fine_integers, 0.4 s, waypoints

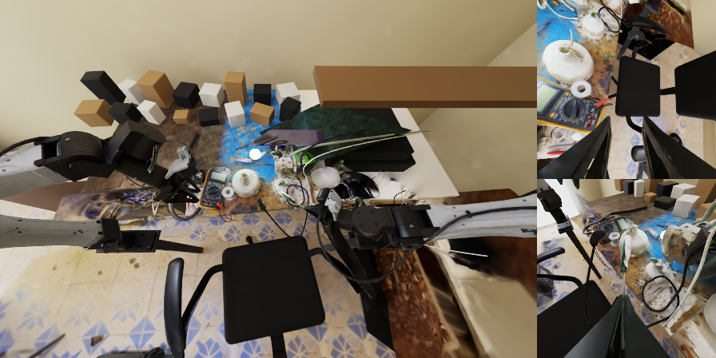R 73 -170 162, 41 76 -50, 86 -50 -4, 2. L 108 180 215, -16 -63 -76, -90 -23 37, 39. Camera -68 -34 657, 45 -2 -89, -1 -100 1
7274,-17017,16242,-20446,-11447,-11395,212,10831,17986,21470,20310,-13953,3107,3892

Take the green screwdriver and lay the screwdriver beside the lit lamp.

9704,-2244,20048,-15416,-16414,-8812,0,10852,17957,21662,20300,-13935,3169,3958
